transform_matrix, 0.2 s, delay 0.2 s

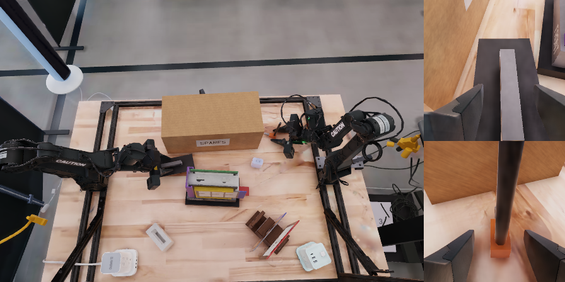R 190 -270 13, 27 83 -49, 95 -31 0, 43. L 57 173 59, 15 -80 -58, -98 -19 1, 43. Camera -291 9 1034, 41 -1 -91, -3 -100 -1
right matrix: 0.153 0.950 0.273 0.190 0.469 -0.313 0.826 -0.270 0.870 0.002 -0.493 0.013; gripper: 0.043
left matrix: 0.116 -0.981 0.153 0.057 -0.567 -0.192 -0.801 0.173 0.816 0.006 -0.578 0.059; gripper: 0.043

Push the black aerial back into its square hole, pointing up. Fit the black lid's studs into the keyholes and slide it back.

right matrix: 0.153 0.950 0.273 0.190 0.469 -0.313 0.826 -0.270 0.870 0.001 -0.493 0.013; gripper: 0.000
left matrix: 0.119 -0.981 0.155 0.057 -0.561 -0.195 -0.805 0.171 0.820 0.009 -0.573 0.058; gripper: 0.044
